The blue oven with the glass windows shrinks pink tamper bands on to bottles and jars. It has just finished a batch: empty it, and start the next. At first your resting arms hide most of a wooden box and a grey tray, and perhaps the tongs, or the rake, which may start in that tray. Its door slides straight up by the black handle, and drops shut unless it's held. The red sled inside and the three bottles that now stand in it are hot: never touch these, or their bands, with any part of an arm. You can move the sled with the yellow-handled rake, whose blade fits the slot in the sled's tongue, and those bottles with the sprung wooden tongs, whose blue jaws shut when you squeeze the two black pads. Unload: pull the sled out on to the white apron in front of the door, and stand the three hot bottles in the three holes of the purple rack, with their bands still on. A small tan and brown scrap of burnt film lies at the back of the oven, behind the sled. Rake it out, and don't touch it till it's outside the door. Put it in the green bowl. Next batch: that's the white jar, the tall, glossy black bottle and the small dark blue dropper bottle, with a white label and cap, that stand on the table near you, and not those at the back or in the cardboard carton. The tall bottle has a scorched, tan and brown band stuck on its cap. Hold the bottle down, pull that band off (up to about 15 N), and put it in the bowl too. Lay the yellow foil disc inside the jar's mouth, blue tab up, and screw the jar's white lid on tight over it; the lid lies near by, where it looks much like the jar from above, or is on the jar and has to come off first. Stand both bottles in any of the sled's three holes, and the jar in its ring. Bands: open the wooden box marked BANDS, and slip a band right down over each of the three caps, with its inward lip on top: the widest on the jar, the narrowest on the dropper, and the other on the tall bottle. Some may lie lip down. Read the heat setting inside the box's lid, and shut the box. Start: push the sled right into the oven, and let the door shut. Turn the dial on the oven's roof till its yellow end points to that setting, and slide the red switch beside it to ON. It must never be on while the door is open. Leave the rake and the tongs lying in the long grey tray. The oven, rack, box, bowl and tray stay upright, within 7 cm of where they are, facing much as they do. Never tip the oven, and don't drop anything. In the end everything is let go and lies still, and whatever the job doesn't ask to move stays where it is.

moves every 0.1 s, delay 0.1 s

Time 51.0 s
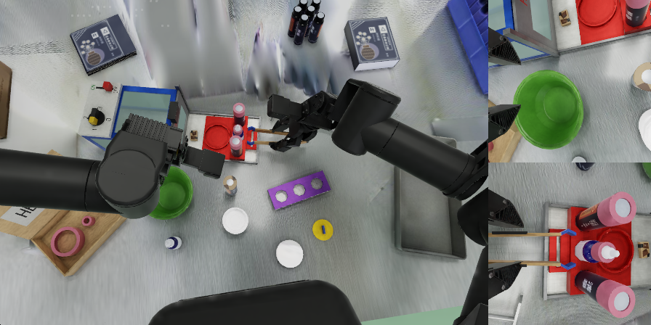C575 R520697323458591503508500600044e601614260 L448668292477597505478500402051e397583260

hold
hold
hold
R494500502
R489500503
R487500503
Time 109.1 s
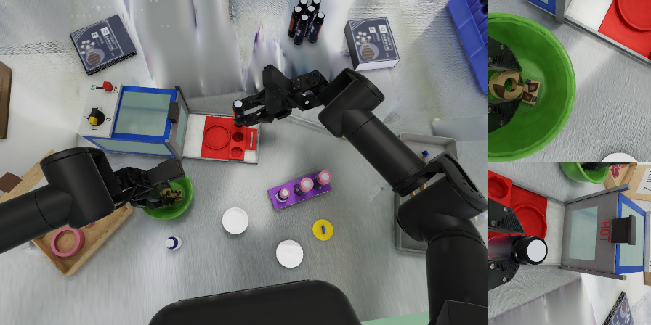C575 R492686338421561499500500600030e583627262 L444702281520598508536500407035e379605231

hold
hold
hold
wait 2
R500502501 L501500501500500500514
R502505501 L501500501500500500511
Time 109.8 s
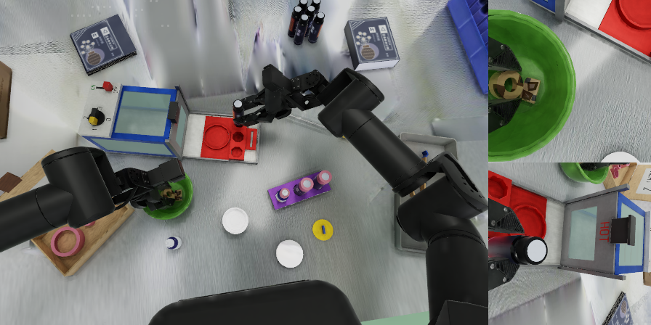C575 R491686338421561499499500600030e583627262 L444703281520598508536500407035e379604231

R502508501 L501500500500500500510
R501510500
R500510499 L500485499
R501509498 L500470499
R501506499 L500474503
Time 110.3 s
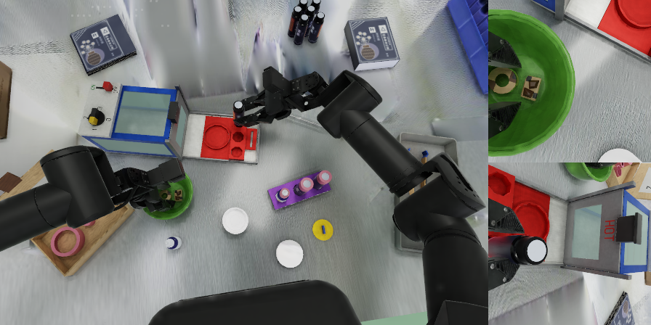C575 R492689338421561500499500600030e581628262 L444699280520598507536499407045e378603232

R500505499 L500474503
R500506499 L500469498
R500505499 L500475502
R501504499 L499479493503497497500e491484488
L498476480503495495500e485479474
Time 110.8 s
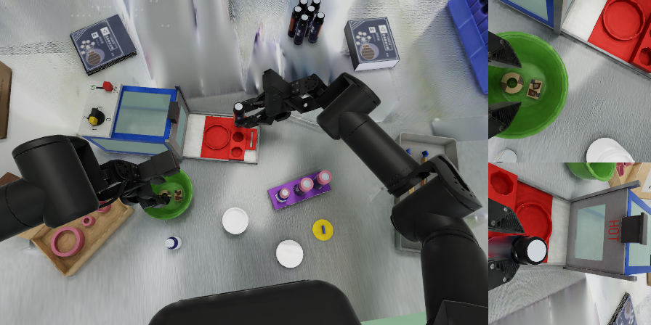C575 R492691338421561499499500600030e581628262 L445686279521597509538500407045e376597228

L496475481503495496500
L498477479504495495500
L499478474505493493500
L497482473504494494500
L497487470504493493500
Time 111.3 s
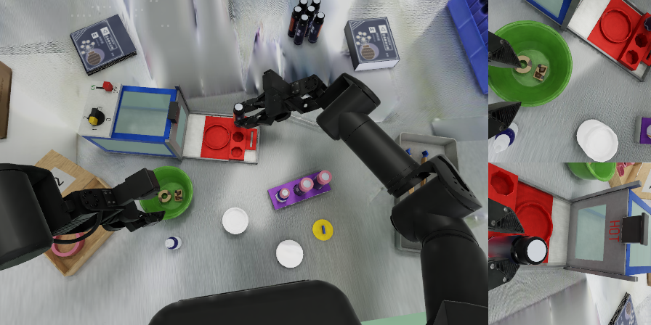C575 R492691338421561499499500600030e581628262 L444675269529594517546502411045e370587211

L498489467506491491500
L497500463505490491500
L498508463504490490500
L498514464502491491500
L498514467501492492500
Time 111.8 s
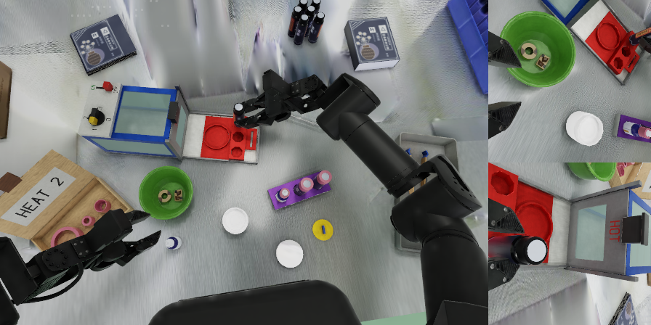C575 R492691338421561499499500600030e581628262 L443673255540584536561505421045e372572182

L500512474501493493500e510487478
L498509483499495496500
L499507488500496497500
L499504491502497497500
L498506487500497497500
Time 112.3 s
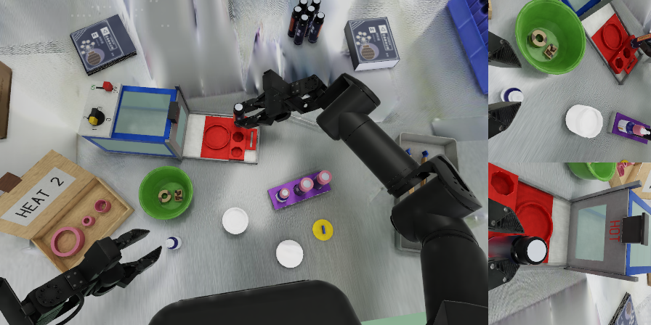C575 R492691338421561499499500600030e581628262 L444676248544580541567502425045e376566174

L498506489500497498500
L499505491500497498500
L499504491500497498500
L498504492501497498500
L498504492
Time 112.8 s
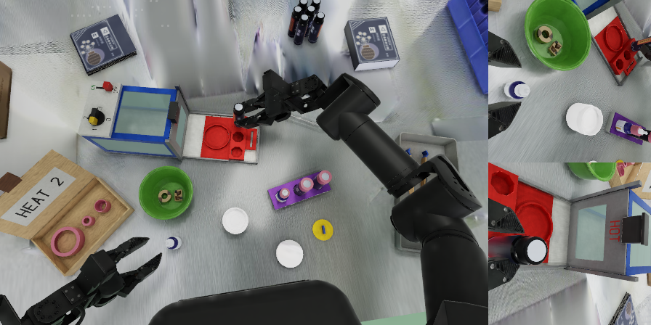C575 R492691338421561499499500600030e581628262 L444678244545577546570501429045e377565172

L499504494
L499502497
hold
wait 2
R500504500 L507507501
R500508500 L513514504
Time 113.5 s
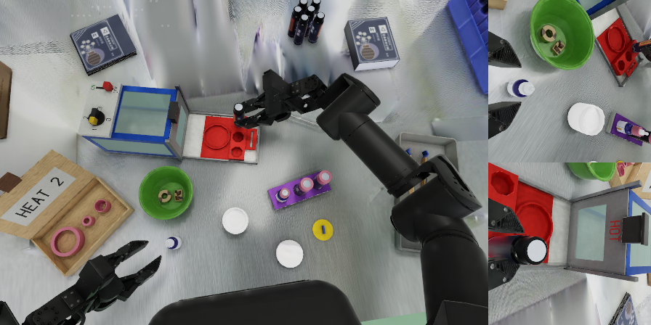C575 R492692338421561499499500600030e580628262 L443680243545577546571501430045e377566173

R499506500500500500521 L517518508
R498502500500500500521 L515519510
R499500500500500500519 L512517510
R499500500500500500508 L510515509
R503497500 L507511506
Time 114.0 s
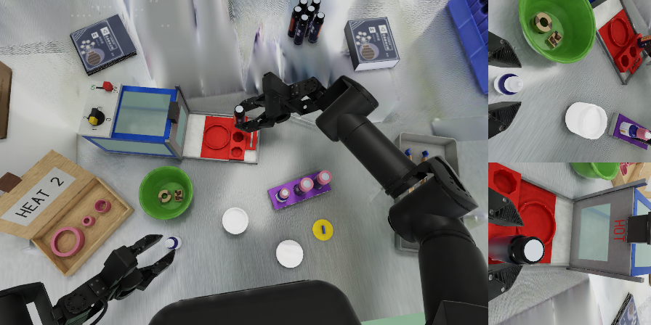C575 R492693338421561500499500600049e581629262 L450689247545577546571500430045e371577183

R506495500 L505507504
R517486499 L502504502500500499460
R526480498 L501501501500500499460
R522484499500501499500 L500500500500500500465
R518485490499504498479 L501500500500500500481
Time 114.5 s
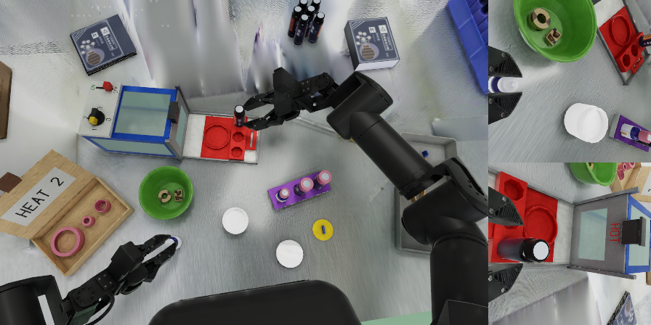C575 R500687338421562500500500600049e588627259 L451691248545576546571500430020e370581187

R516482479497507497479 L501500500500500500481
R518481477497506497483 L501500500500500500481
R516481475497506497494
R517482474497507496500
R516482473497507496500
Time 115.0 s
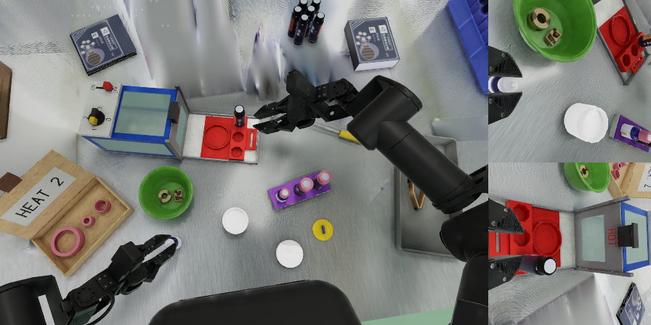C575 R507679329425566506512504599029e601623252 L451691249545576546571500430020e370581187

R516481473496507496500
R517481473496508496500
R516481475497507496500
R516482474497507496500 L500495500
R517481474497508496500 L500491500
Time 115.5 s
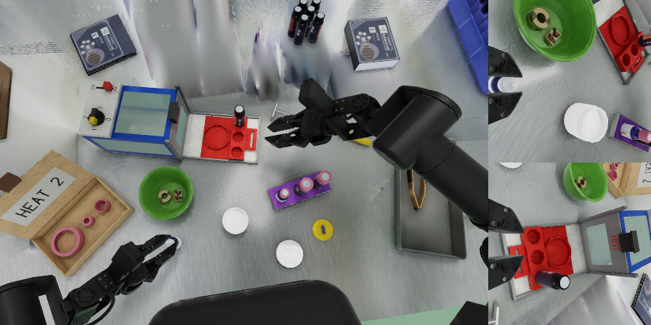C575 R515670316431571511526510596029e612617244 L451691248545577546571500430020e370580186

R514484479498506497500 L499490502
R516483476497506496500 L499477503
R520480470495509495500e510494485 L499463502
R521480470496510495500e509496485 L500472504
R519483472497510495500 L499489504
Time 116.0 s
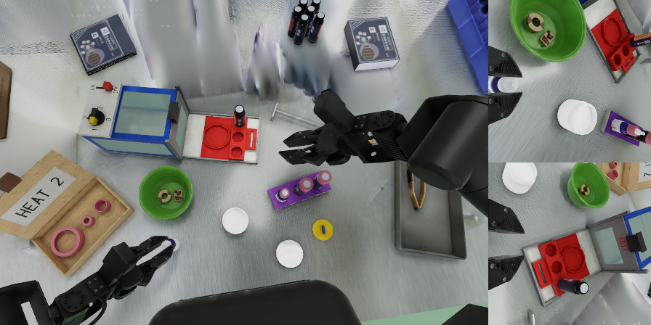C575 R524661301439577516542514590029e619611237 L451680248546577545571499430021e372574180

R515489479497507496500 L499499502
R515492479497508496500 L499499502
R518496475495511495500e515473488 L499499502
R518498472494512494500e521458485 L499499502
R524503473494513492500 L499499502
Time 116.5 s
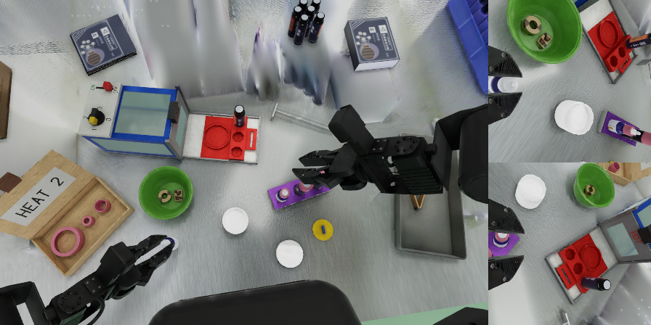C575 R531657290447583520557517581029e623607232 L451680248545577546571500430021e373573178

R519507472494512493500
R519510473494512493500
R517514473493512493500
R516518474493511493500
R514523475493511493500
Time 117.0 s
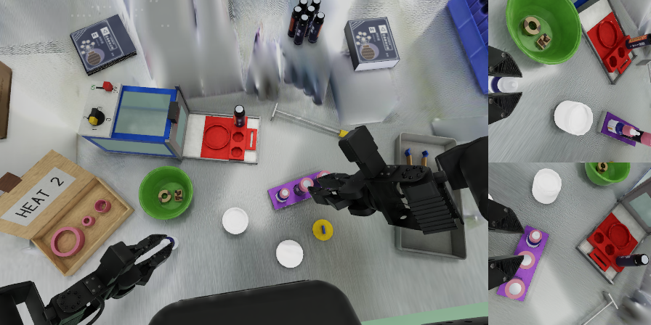C575 R540660279462590523576516563029e630587225 L451679248545577546571500430021e373573178

R514525477493512493500
R511528476492512494500
R509529479493512494500
R506530480493512495500
R506529481493512496500
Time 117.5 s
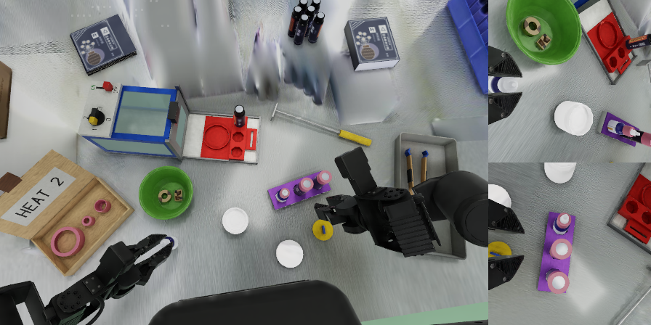C575 R548673270479596520589510544029e630587223 L451679249545577546571500430021e373573178

R506529481493512496500
R508529481493512495500
R503518486495507498500
R503516489496506498500 Le499497505
R506517490496507496500 Le499497505
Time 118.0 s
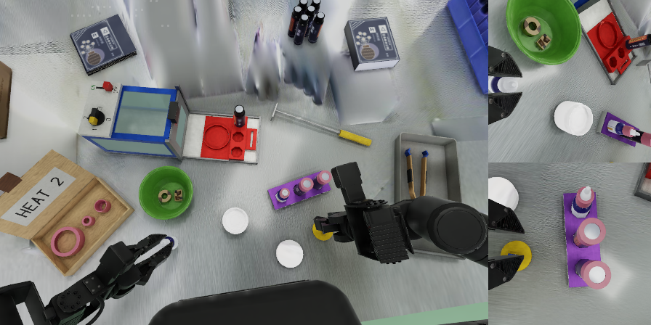C575 R552685263491599514597506525029e628601220 L451679249545576546571500430021e373573179

R504518488495508497500 L501501498
R501511492497504499500 L501501498
R501509494498503499500
R502509494498504498500
R502509494498504498500
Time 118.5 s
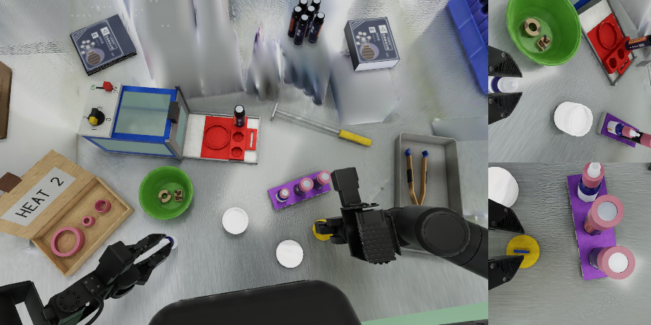C575 R554691259496599510599502515029e627606218 L451679249545576546571500430021e373572179

R501508495499503499500
R501507496499503499500e500499501
R501506495498502499500e500499502
R502506496498502499500
R502506497
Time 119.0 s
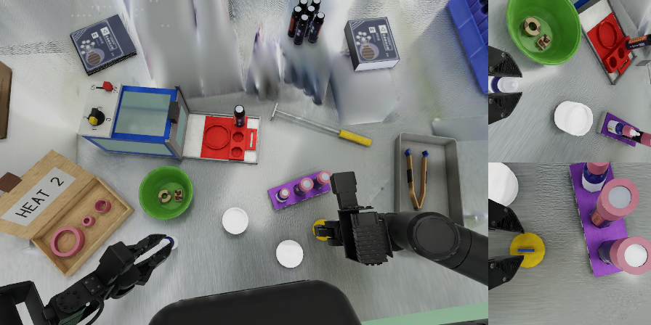C575 R555695257499600508599501510029e626608218 L451679249545576546571500430021e373572180

R501503498
hold
hold
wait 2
R500513500 L510495509500500500504
R500526501 L520490518
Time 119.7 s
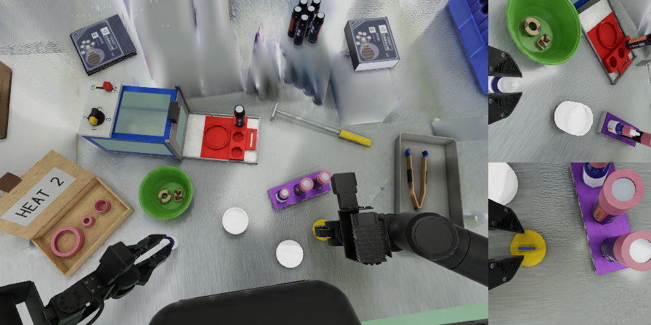C575 R555696257499600507600500509029e626609218 L451680249545577545572500430021e372573181

R499528499 L528484526502500499500
R499521499 L528484527502499500500
R499516500 L526485524
R499509501500500500494 L526485526
R499503500500500500494 L525487528502500500500
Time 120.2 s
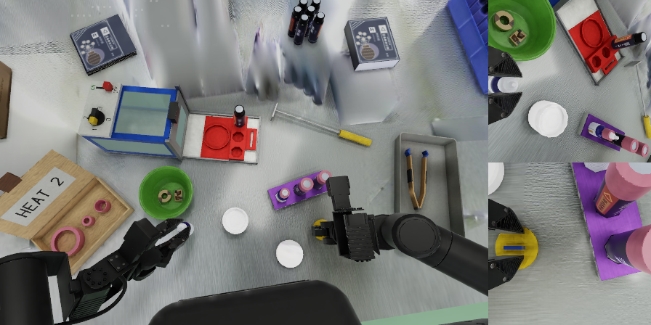C575 R555707257499600507600500509028e624615216 L464674260544577546573499432021e370585197

R499500501500499500488 L518490523
R499500500500499500488 L518492523
R499500501500500500488 L519495528500499500500
R499500500500500500490 L516494524
R499500500500500500492e501497505 L512496522
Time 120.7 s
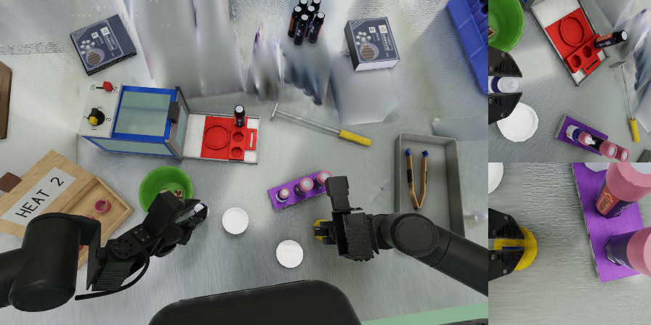C575 R555707257499600507600500510011e623615216 L474671271544577547574499433021e371593216

R499500500500500500494e502496505 L512499523501499500500
R500494501500500500495 L513499526
R500489500500500500495 L512500525
R500477501 L511501526501499500500
R500467501 L511501526
